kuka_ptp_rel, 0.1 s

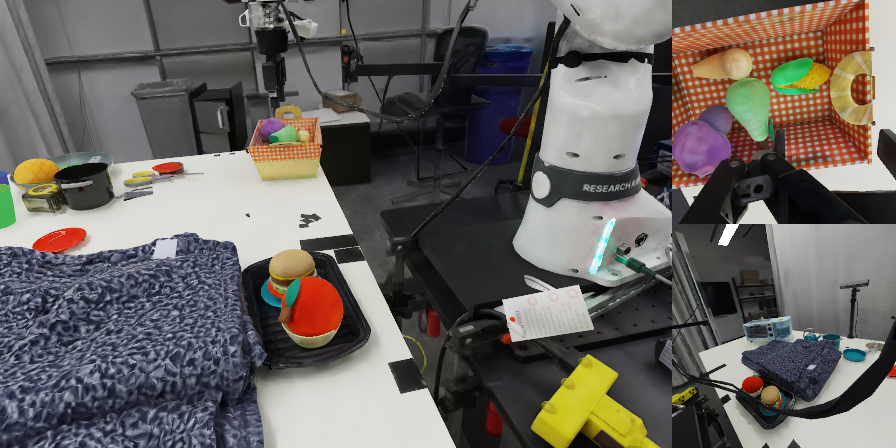R joints -29 48 -44 -83 36 116 -63, 344 -625 190, 0 1 -100, 28 96 1, 69. Camera 416 467 416, -16 -87 -46, -98 20 -5

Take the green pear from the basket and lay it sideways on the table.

PTP_REL {A1 -1.21, A2 1.85, A3 -0.83, A4 2.45, A5 1.39, A6 -1.17, A7 -2.97}
GRIP(70.0)
